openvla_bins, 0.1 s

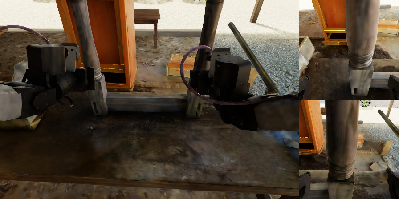R 196 -84 589, 9 -48 87, 99 -1 -11, 89. L -234 -84 584, -5 -35 94, 100 3 7, 89. Camera 555, 0 -78 -63

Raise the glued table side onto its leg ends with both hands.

128 127 127 130 128 128 255 128 128 128 128 128 128 255
